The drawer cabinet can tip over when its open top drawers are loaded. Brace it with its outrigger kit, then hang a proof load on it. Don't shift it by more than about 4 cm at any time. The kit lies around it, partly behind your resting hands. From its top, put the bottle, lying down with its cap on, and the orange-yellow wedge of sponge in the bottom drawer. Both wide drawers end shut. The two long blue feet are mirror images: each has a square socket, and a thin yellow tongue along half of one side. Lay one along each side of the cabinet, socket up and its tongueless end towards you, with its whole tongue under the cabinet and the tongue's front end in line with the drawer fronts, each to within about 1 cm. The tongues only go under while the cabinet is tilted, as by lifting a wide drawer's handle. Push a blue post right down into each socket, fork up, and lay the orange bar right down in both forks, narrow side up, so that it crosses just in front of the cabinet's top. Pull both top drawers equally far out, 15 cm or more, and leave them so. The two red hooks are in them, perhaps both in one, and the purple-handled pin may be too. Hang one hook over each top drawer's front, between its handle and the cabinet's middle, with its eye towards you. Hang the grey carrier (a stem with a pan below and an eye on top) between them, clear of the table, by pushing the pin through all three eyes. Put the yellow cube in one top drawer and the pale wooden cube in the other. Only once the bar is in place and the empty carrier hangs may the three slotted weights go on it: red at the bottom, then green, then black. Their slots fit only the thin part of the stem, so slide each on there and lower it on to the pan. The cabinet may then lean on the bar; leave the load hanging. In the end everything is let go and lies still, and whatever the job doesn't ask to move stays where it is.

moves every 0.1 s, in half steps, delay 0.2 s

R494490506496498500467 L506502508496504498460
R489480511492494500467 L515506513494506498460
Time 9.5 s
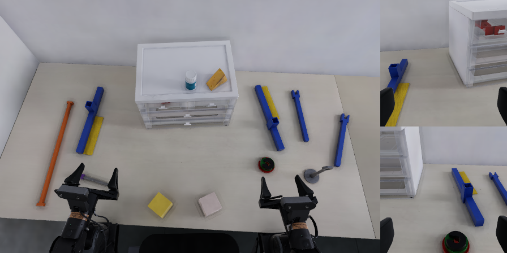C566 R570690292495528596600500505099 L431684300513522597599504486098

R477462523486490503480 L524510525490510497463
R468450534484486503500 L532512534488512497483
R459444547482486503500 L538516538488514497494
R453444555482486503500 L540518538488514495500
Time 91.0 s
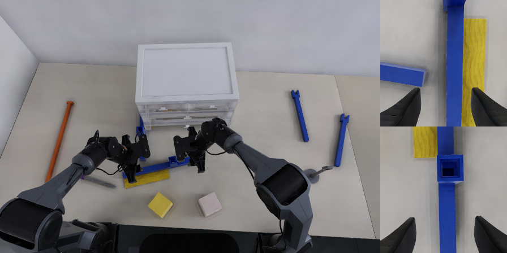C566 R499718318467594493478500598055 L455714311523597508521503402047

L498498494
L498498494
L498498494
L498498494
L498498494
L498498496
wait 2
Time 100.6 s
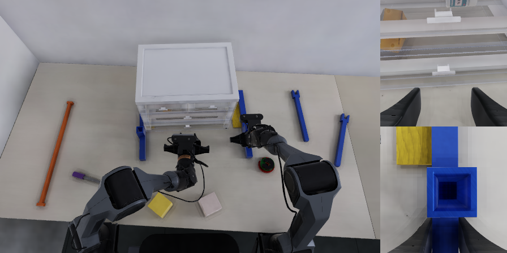C566 R559733340499595532600500504022 L499720341503551586600501495047

R498492508
R498492508
R496492508
R498492508
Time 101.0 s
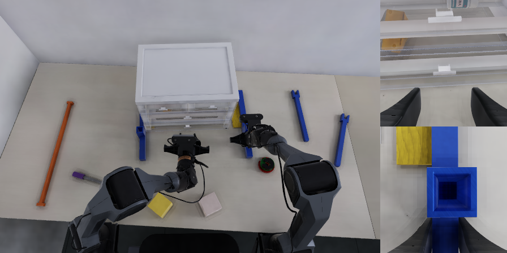C566 R558733340499595532600500506022 L498720341503550587600502496047

R498494506
R498494506
R498494506
R498494504
R498494504
R498494504
R498494506
R500494506
R500494504
R498494504
R498494504
R500494504
R500494504
R500494504
R498494504 L499506516
R498494504 L500514530
R498494504 L501520542
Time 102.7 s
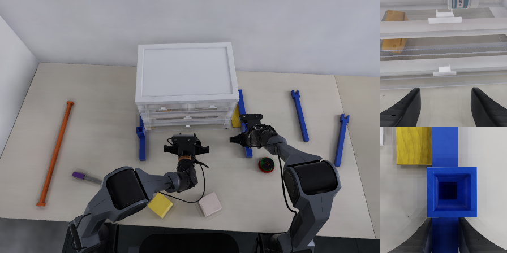C566 R558733340498595532600500506022 L499720341502550587600502496047

R500494504 L499524550
R500494504 L503524546
R500494504 L503522542
R498494504 L504516530
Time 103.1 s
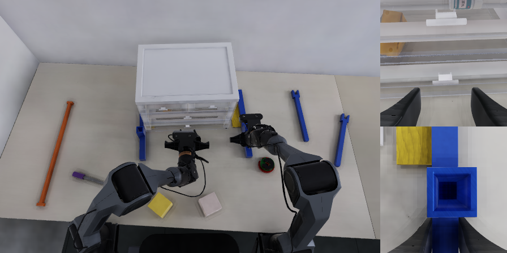C566 R558733340498595533600500506022 L498723347501549587600502498047

R500494504 L503512522
R500494504 L503508512
R498494504 L502504506
R500494504 L500502504
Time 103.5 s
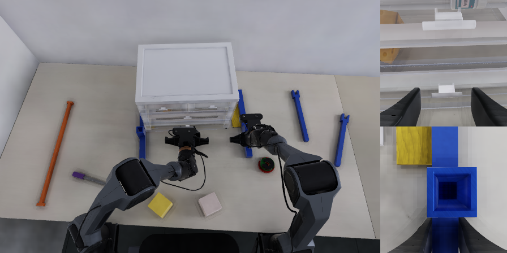C566 R558733340498595533600500506022 L498725351501549587600502498047

R500494504 L500502504
R498494504 L502502504498502500460
R500494504 L502502504498502500460
R500494504 L500502504498502500467
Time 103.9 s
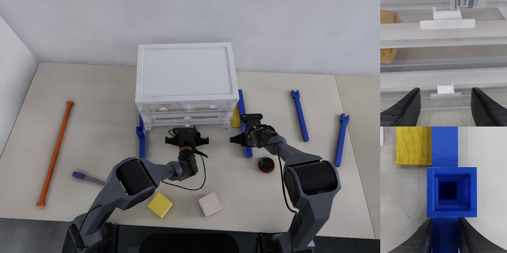C566 R558733340498595533600500506022 L499725351501549587600502497033

R498494504 L500502504498502500471
R498494504 L500502504498502500471
R500494504 L500502504498502500471
R500494504 L500502504
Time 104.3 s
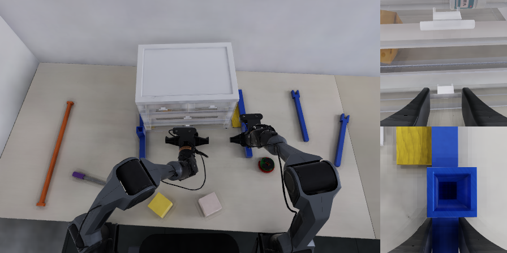C566 R558733340498595533600500506022 L499725351501550587600502497029

R500494504
R500494504
R498494504
R498494504 L503496480
R500494504 L503488458
R500494504 L500460466
R498494504 L499434480
